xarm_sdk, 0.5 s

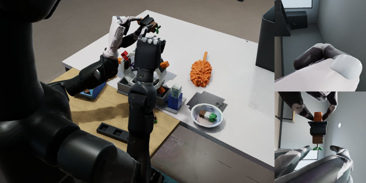R 447 -84 411, 92 32 23, -27 10 96, 40, tips -14 85 168, -12 137 176, -20 99 121, -39 101 117, -57 106 111. L 483 -17 409, 62 -71 33, -30 17 94, 18, tips 8 103 163, 7 144 175, 24 114 117, 31 107 108, 55 106 110. Camera -214 -485 834, 62 44 -65, 57 -82 -2
right.set_servo_cartesian([447.2, -84.0, 410.7, 76.8, 10.0, 106.7])
right.set_gripper_position(427)
right.move_thumb(-13.8, 84.8, 168.5)
right.move_index(-12.0, 136.9, 175.8)
right.move_middle(-20.1, 98.5, 121.2)
right.move_ring(-39.3, 100.6, 116.9)
right.move_little(-57.1, 106.4, 111.2)
left.set_servo_cartesian([483.2, -17.2, 408.8, 70.7, -6.0, 43.1])
left.set_gripper_position(190)
left.move_thumb(7.9, 102.6, 162.7)
left.move_index(7.0, 144.3, 174.8)
left.move_middle(24.0, 113.7, 116.9)
left.move_ring(30.9, 106.5, 108.3)
left.move_little(54.8, 106.0, 110.1)

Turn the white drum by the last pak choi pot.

right.set_servo_cartesian([473.0, -94.6, 350.8, 82.4, 5.5, 115.7])
right.set_gripper_position(472)
right.move_thumb(-13.8, 85.6, 168.2)
left.set_servo_cartesian([525.0, 10.1, 386.5, 94.6, -26.2, 44.6])
left.set_gripper_position(0)
left.move_thumb(8.0, 102.3, 162.8)
left.move_index(7.0, 143.8, 174.6)
left.move_little(54.8, 106.1, 110.0)
